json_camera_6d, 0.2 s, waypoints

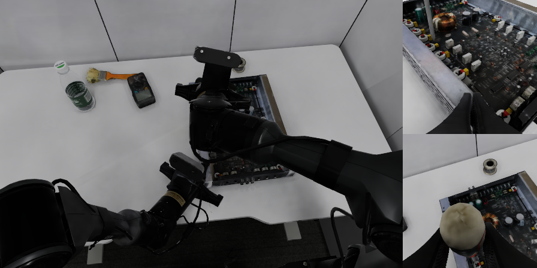R 28 -102 582, 8 -40 91, 98 19 0, 28. L 7 86 682, 47 -45 76, 85 46 -25, 0. Camera 700, 0 -49 -87
{"right": {"position": [0.028, -0.102, 0.582], "rotation": [0.171, -0.897, -0.407, 0.982, 0.187, 0.001], "gripper": 0.028}, "left": {"position": [0.007, 0.086, 0.682], "rotation": [0.239, -0.767, -0.596, 0.851, 0.461, -0.253], "gripper": 0.000}}

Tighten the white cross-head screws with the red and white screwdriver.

{"right": {"position": [0.030, -0.110, 0.588], "rotation": [0.026, -0.930, -0.366, 0.996, -0.007, 0.088], "gripper": 0.000}, "left": {"position": [-0.004, 0.107, 0.700], "rotation": [0.298, -0.796, -0.527, 0.845, 0.477, -0.243], "gripper": 0.000}}
